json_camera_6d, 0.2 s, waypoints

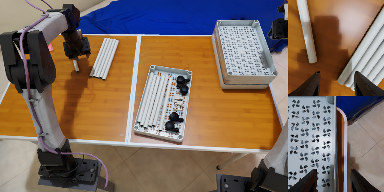R 524 -244 760, 6 -3 100, 100 2 -5, 40. L -278 -176 862, -2 34 94, 95 -27 12, 40. Camera 731, -5 -50 -87
{"right": {"position": [0.524, -0.244, 0.760], "rotation": [0.016, -0.999, -0.027, 0.998, 0.018, -0.055], "gripper": 0.040}, "left": {"position": [-0.278, -0.176, 0.862], "rotation": [-0.296, -0.899, 0.321, 0.955, -0.273, 0.117], "gripper": 0.040}}

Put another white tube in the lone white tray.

{"right": {"position": [0.524, -0.244, 0.760], "rotation": [0.016, -0.999, -0.029, 0.998, 0.017, -0.056], "gripper": 0.040}, "left": {"position": [-0.308, -0.199, 0.864], "rotation": [-0.330, -0.902, 0.276, 0.943, -0.305, 0.130], "gripper": 0.040}}
